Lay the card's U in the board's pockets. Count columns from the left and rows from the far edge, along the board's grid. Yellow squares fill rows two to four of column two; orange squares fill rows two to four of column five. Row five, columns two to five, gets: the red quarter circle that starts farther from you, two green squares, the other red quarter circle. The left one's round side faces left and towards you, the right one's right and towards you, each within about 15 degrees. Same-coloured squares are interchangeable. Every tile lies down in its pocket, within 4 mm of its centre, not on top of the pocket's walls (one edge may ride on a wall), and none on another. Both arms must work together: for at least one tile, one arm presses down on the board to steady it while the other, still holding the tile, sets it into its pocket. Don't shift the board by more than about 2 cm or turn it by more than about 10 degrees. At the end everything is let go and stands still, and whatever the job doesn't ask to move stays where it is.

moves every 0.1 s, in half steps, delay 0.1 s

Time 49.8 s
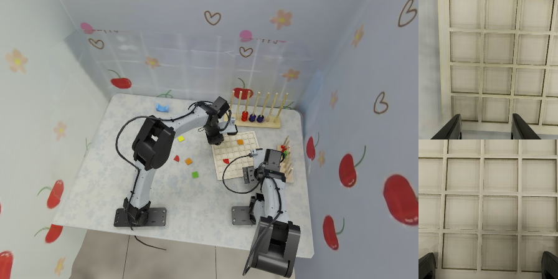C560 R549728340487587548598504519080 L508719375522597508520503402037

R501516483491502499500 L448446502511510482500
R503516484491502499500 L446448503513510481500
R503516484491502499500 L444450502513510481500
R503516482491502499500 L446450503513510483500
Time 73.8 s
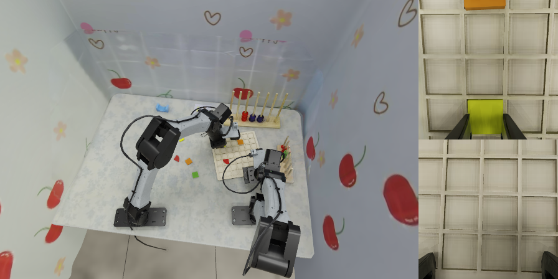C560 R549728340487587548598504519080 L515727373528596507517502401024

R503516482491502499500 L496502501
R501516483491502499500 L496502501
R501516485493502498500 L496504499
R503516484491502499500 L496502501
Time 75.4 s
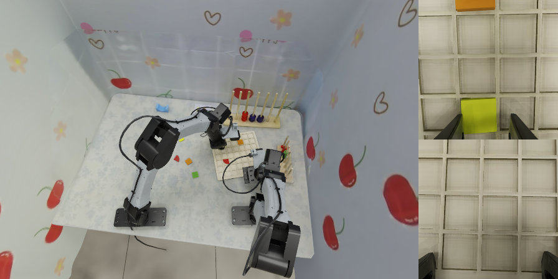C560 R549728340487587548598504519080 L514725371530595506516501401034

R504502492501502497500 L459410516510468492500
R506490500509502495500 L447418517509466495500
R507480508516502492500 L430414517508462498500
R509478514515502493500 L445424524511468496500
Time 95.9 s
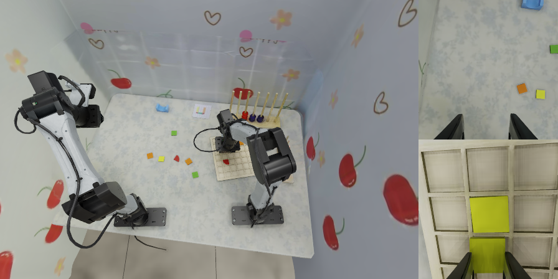C560 R517727365485598513598514512024 L406650356498586551600501502034

R504500505
R503500503
hold
hold
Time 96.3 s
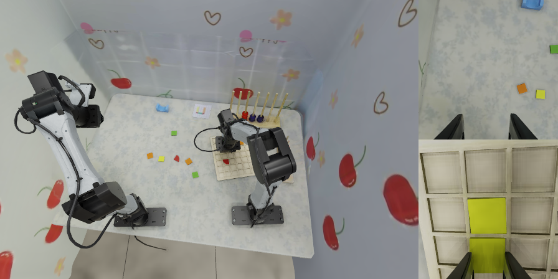C560 R517727365485598514598514512024 L406650356498586551600501502034

hold
hold
R500500500500500500514
R500500500500500500510
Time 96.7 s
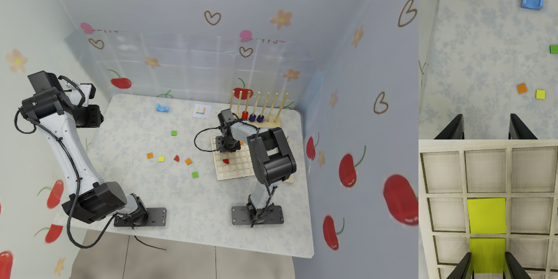C560 R517727365485598514598514512026 L406650356498586551600501502034

hold
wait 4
R498478507509500503500
R494454513516500505500
R478430509518498505500
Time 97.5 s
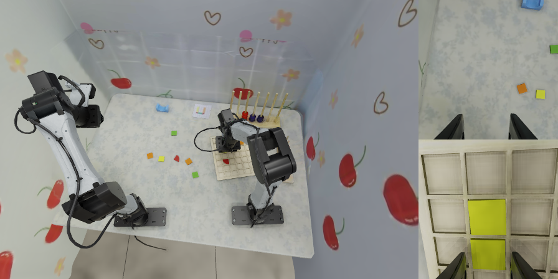C560 R517726366484598515598514513034 L406650356498586551600501502034

R463414504516496503500
R439426501513496500504
R418442502513496500500
R412456495510500499500
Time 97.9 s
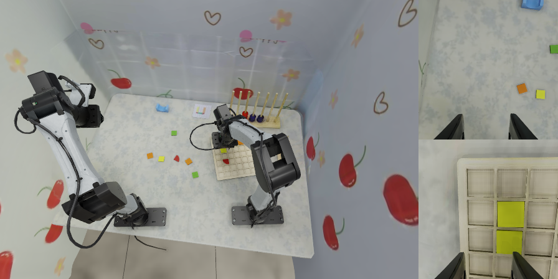C560 R511717367482596521597514517036 L406650356498586551600501502034

R444472495506504500500
R446486495504506499500
R437496493501504497500
R417496491503502497500
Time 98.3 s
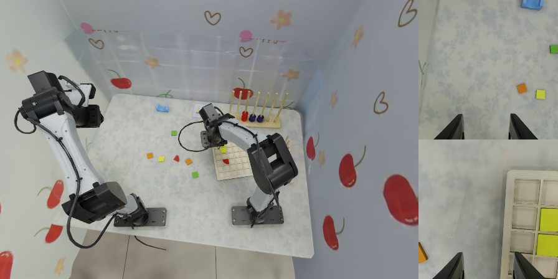C560 R500713366482595524597514520038 L406650356498586551600501502034

R441496492
R443496493503504497500
R433494495505504496500
R415494492505502496500
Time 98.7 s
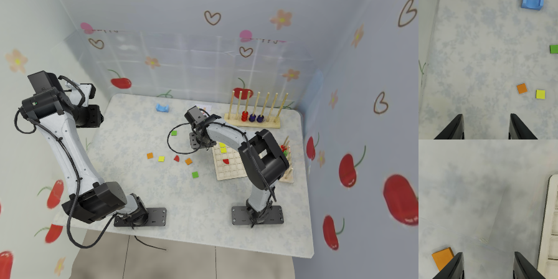C560 R489713365482595525597513522038 L406650356498586551600501502034

R440496490
R443496493503504497500
R437496493505504496500
R415496492506502498500
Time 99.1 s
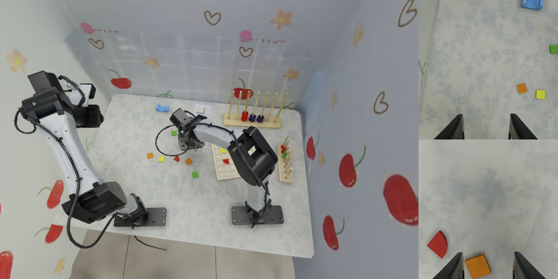C560 R477713365483595526597511523038 L406650356498586551600501502034

R441498488
R442498490505504496500
R434496492505504496500
R415496492508502498500
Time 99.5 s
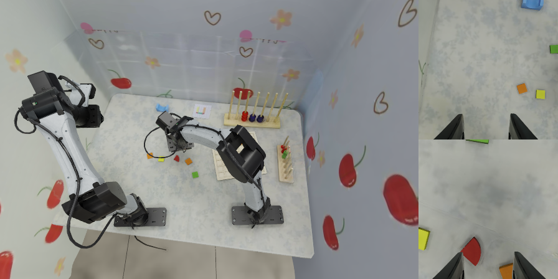C560 R466713364483595527596510525038 L406650356498586551600501502034

R440498490
R442498490505502496500
R436496491505502496500
R415496490508500498500
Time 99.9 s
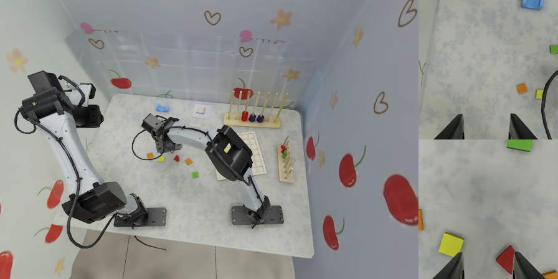C560 R455713363484595528596509526038 L406650356498586551600501502034

R439500486
R441508488
R444512491505502496500
R439514493506502498500
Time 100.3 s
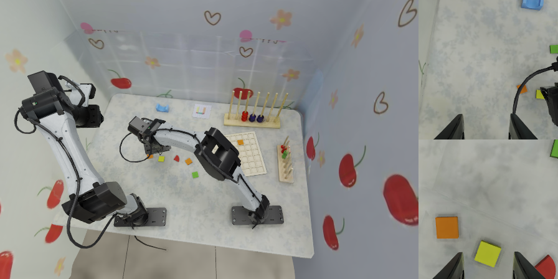C560 R443713362483594530596508528038 L406650356498586551600501502034

R445518486505500496500
R463510489
R474512492
R483516493506502498500
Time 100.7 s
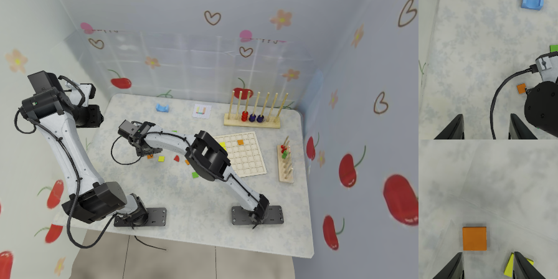C560 R435716361484594530595507529038 L406650356498586551600501502034

R482520491506500498500
R482522489
R486522488
R486520490
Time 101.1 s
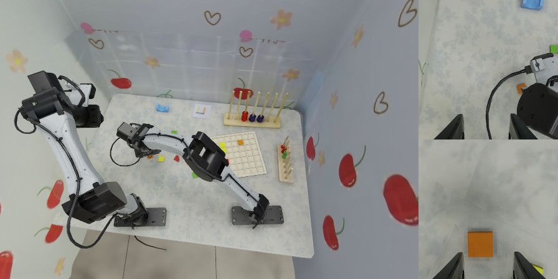C560 R434719361483594531595507530038 L406650356498586551600501502034

R485518492505500496500
R485516492
R485510492
R489504491
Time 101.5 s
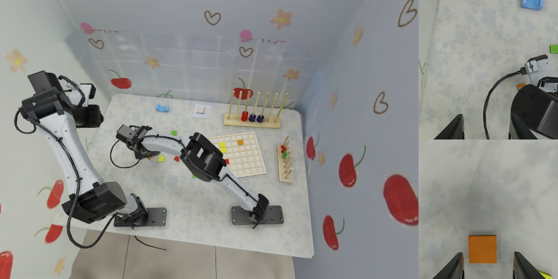C560 R433722361485594531595505530038 L406650356498586551600501502034

R489500493
R489498493
R489498493
R489498493
R494502494
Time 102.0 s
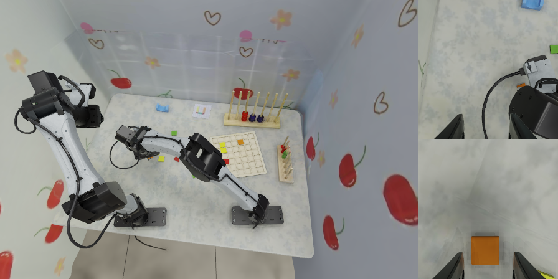C560 R432722361485593532595505531038 L406650356498586551600501502034

R499502496
hold
hold
hold
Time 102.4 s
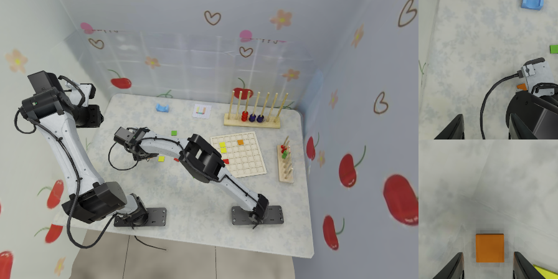C560 R431722360485593533595504530038 L406650356498586551600501502034

hold
R499512498
R499520496497500499500
R503528495
R504528492496500495500
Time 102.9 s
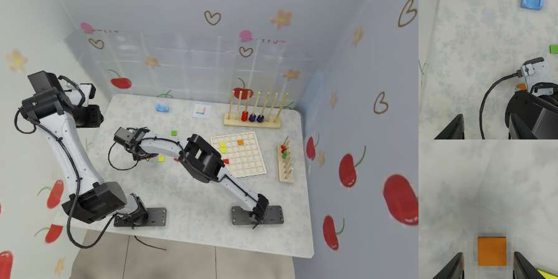C560 R431723361485593534595505530038 L406650356498586551600501502034

R506526492496500495500
R508524491496500493500
R508524491496498495500
R508522493496498495500
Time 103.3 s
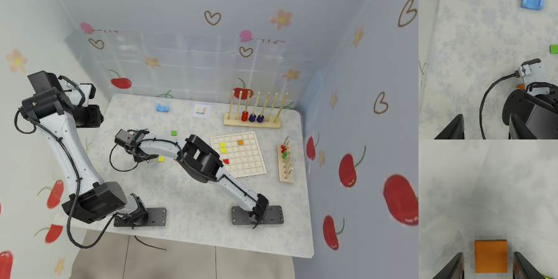C560 R431726360486593533595503529038 L406650356498586551600501502034

R506516494
R506514494
R506512494
R506510494
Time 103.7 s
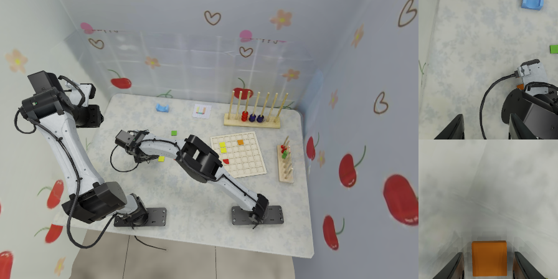C560 R431728360487594533596503529038 L406650356498586551600501502034

R504508494
R504508494
R504508494
R504508494
R504508494
R504508494
R504508494
R504506494
R503504495
R501502497
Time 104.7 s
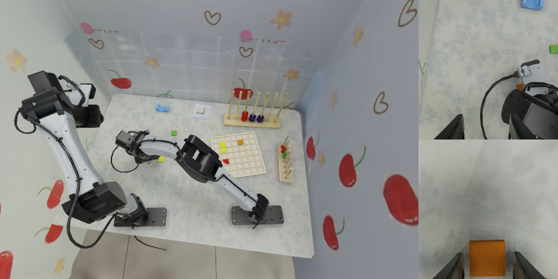C560 R432728360488594532596502530038 L406650356498586551600501502034

hold
hold
hold
R500500500500500500481
R500500500500500500481
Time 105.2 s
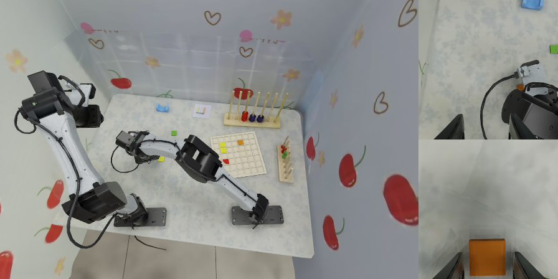C560 R432729360488594532595502530033 L406650356498586551600501502034

R500500500500500500490
R500500500500500500495
R500500500500500500495
R500500500500500500495
R498484501501502504505
R494468502504502505500
R490446503506500511500
R487424506507500515500
R513408506506502511500
R535390510503504510500
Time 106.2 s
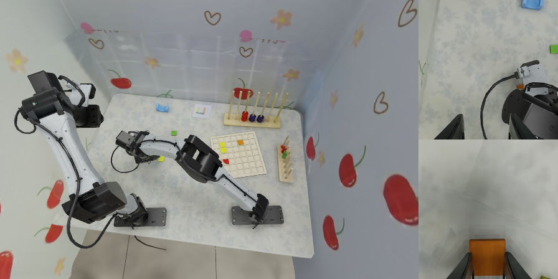C560 R432728359488594531595502530024 L406650356498586551600501502034

R557394515503506510500
R568410522504506511500
R583432529502508508500
R556446528504506507500
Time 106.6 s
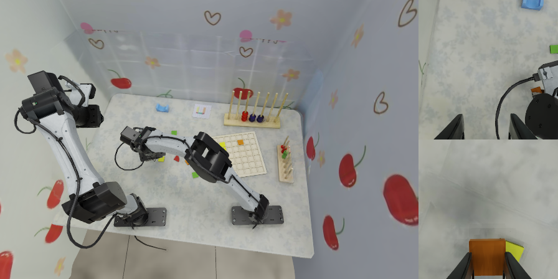C560 R442719358490595530596501529024 L406650356498586551600501502034

R554452524504504507500
R560454522504502507500
R580454524504504507500
R554450529506504511500
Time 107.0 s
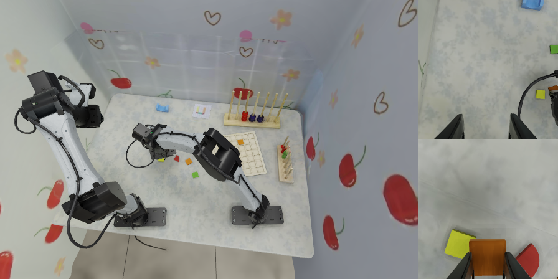C560 R453719359493596528596499527024 L406650356498586551600501502034

R554450524505504509500
R560456522504502507500
R579458522504504505500
R554456524507504508500
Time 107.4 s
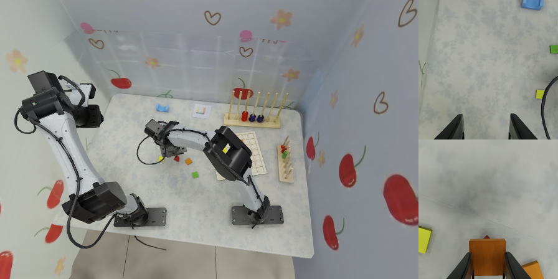C560 R465718360495596526597499526024 L406650356498586551600501502034

R554456524507502508500
R560460522507502508500
R581464522504504505500
R556462522506504506500
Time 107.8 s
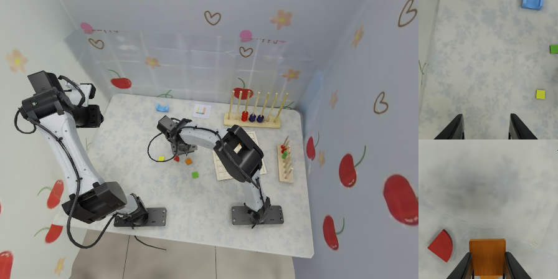C560 R476717362496597525597498524024 L406650356498586551600501502034

R554462522506502506500
R561466520506502506500
R581468522506502504500
R556466522506502506500
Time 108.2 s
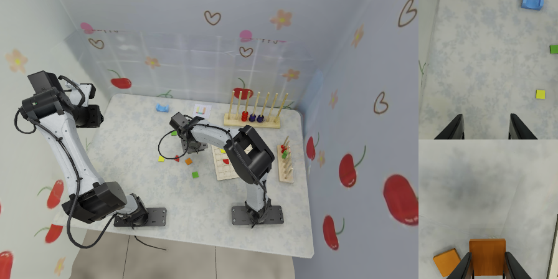C560 R487717363498597523598497522024 L406650356498586551600501502034

R556466522506500506500
R563470519506500504500
R583470521505502503500
R555468520508502504500
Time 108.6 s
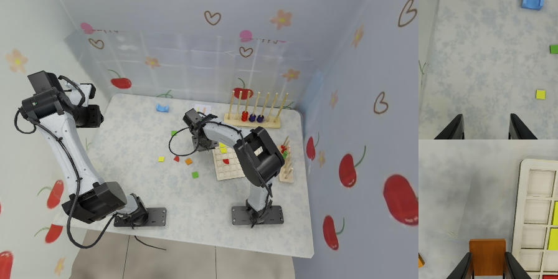C560 R498716364499598522598497520024 L406650356498586551600501502034

R556470517508500504500
R566474514505500503500
R586474518504502501500
R560472516507500502500
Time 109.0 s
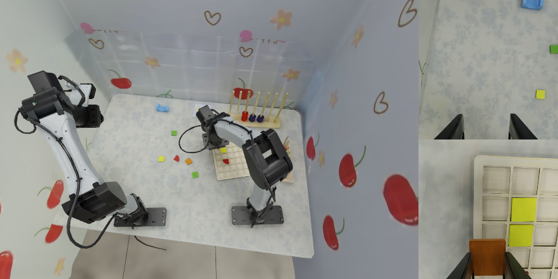C560 R509716366500598521598496518024 L406650356498586551600501502034

R559474512504498501500
R567476512504500501500
R587476516504502499500
R561476514
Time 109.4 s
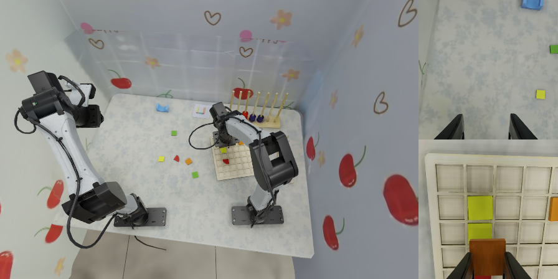C560 R520715367502598519598495517024 L406650356498586551600501502034

R559486512506498500500
R564498510504498499500
R578502512
R556494515506500500500
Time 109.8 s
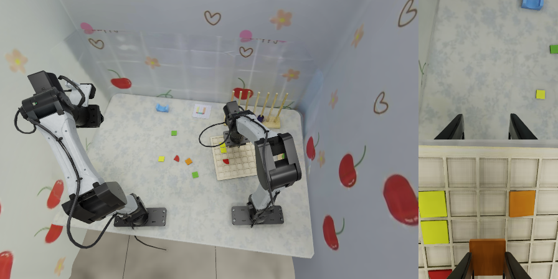C560 R531717368504599517599494516024 L406650356498586551600501502034

R538504513506498500500
R523514513506500500500
R524522509
R523522507501502497500
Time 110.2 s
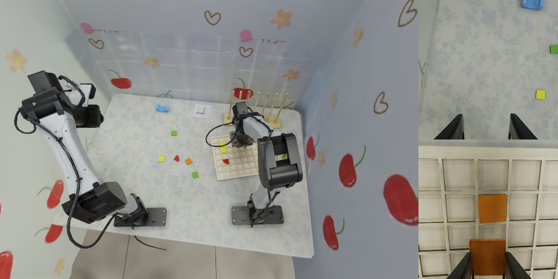C560 R537720369505598518598492516024 L406650356498586551600501502034

R519514506
R515510506499502498500
R512508504
R509510503498504501500
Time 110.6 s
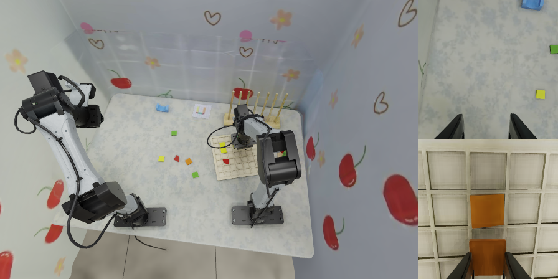C560 R539724368505599516598492517024 L406650356498586551600501502034

R510504505
R510502505500504500500
R510502505500504500500
R508504506
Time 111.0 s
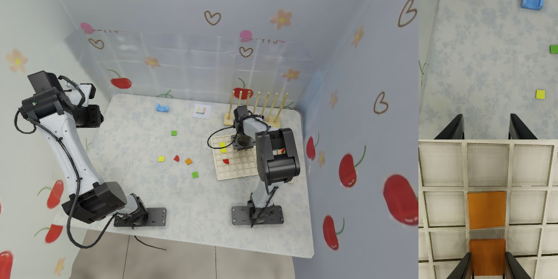C560 R539726368506599513598492517024 L406650356498586551600501502034

R508504506500504500500
R509498508
R507496508
R507494508
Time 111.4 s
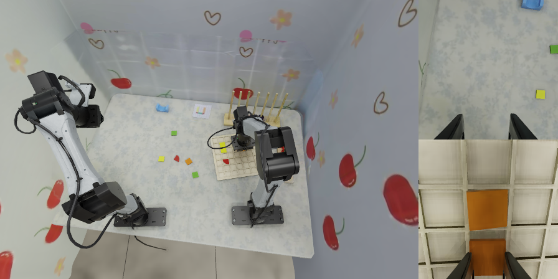C560 R539727367506599511598492517024 L406650356498586551600501502034

R507494508
R507494508
R507496508
R507494508
R507494508
R506496506
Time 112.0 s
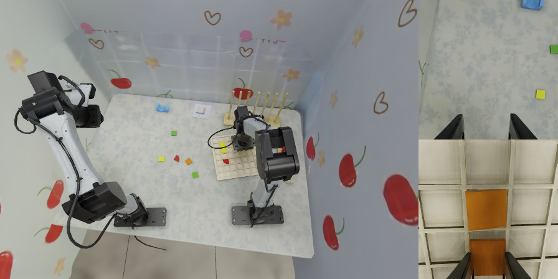C560 R539727367505599511599493516024 L406650356498586551600501502034

R502496508
R502496506
R501496504
R501496504
R501496504
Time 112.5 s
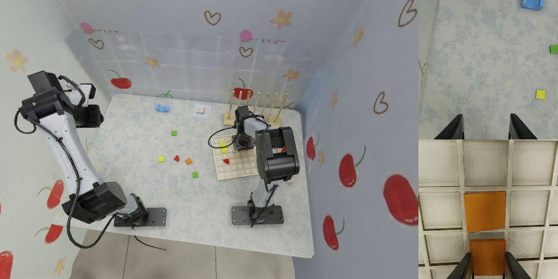C560 R540727368505599512599493515024 L406650356498586551600501502034

R499496504
R499496504
R499496504
R499496503
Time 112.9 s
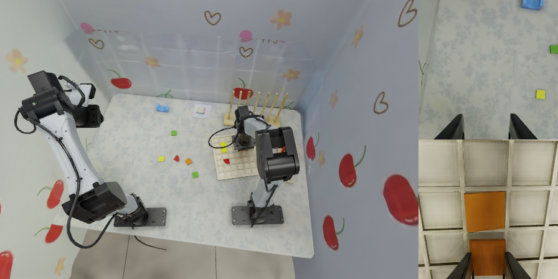C560 R540727368506599512599492515024 L406650356498586551600501502034

R499496503
R499496503
R496496508
R493496511504500501500
R489498512
R488500508505500503500
R489502506
R490502501
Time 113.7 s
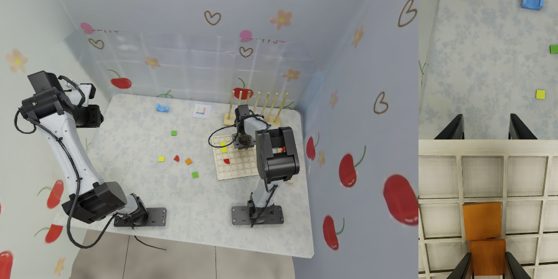C560 R540726370506599515599491514024 L406650356498586551600501502034

R491504497
R491504497
R491504497
R491504497
R491504497
